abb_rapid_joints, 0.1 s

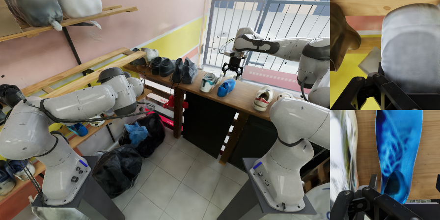R joints 137 -75 -105 -72 -63 93 -120, 699 -466 106, -16 8 -98, -58 -81 2, 88. L joints -66 83 56 -101 -65 164 -40, 705 439 -23, 48 45 -75, -75 66 -8, 66. Camera -331 -22 720, 74 5 -67, 3 -100 -4
T_ROB_R: MoveAbsJ [137.2,-75.2,-104.9,-72.4,-62.8,93.1,-120.1], vmax, fine, tool0;
T_ROB_R: g_MoveTo 88.3;
T_ROB_L: MoveAbsJ [-66.0,82.6,56.1,-101.3,-64.5,164.0,-39.8], vmax, fine, tool0;
T_ROB_L: g_MoveTo 65.9;

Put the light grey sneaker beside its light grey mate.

T_ROB_R: g_MoveTo 88.4;
T_ROB_L: MoveAbsJ [-62.4,88.0,57.2,-96.0,-61.2,161.9,-46.5], vmax, fine, tool0;
T_ROB_L: g_MoveTo 27.4;
